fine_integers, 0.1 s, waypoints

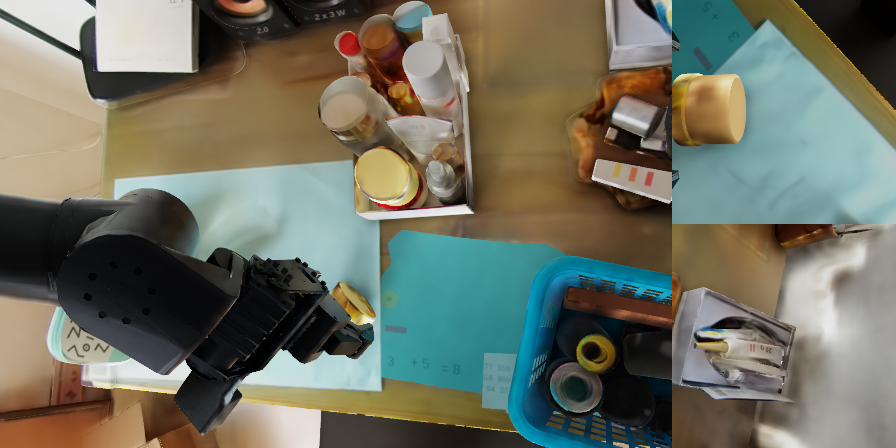R 468 -331 163, 80 23 -56, 28 -96 0, 107. L 260 38 80, 2 -2 -100, 66 75 0, 78. Camera 290 -186 691, 10 35 -93, 4 -94 -35
46833,-33134,16290,-26411,-3736,-14005,10660,25984,3817,7957,10914,29164,-202,7833

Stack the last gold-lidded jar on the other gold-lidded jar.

46833,-33134,16290,-26411,-3736,-14005,10660,26042,3650,7079,10959,29128,-221,7958
